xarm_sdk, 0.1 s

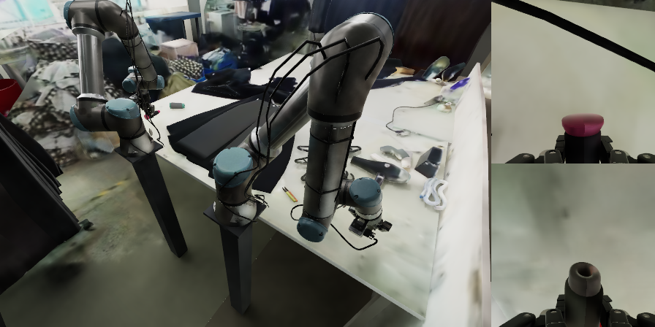R 289 -704 131, 47 -21 -86, 18 97 -14, 36. L 328 746 80, 1 1 -100, -11 99 0, 37. Camera -368 -633 847, 60 46 -66, 61 -79 -1
right.set_servo_cartesian([289.0, -704.4, 130.9, -170.9, 29.3, 174.2])
right.set_gripper_position(345)
left.set_servo_cartesian([328.3, 745.8, 80.0, 179.7, 0.3, -173.6])
left.set_gripper_position(359)

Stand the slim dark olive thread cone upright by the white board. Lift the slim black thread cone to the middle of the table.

right.set_servo_cartesian([369.3, -751.7, 175.0, -158.4, 11.1, 187.5])
right.set_gripper_position(1)
left.set_servo_cartesian([328.2, 745.7, 79.6, 179.8, 0.3, -173.5])
left.set_gripper_position(0)
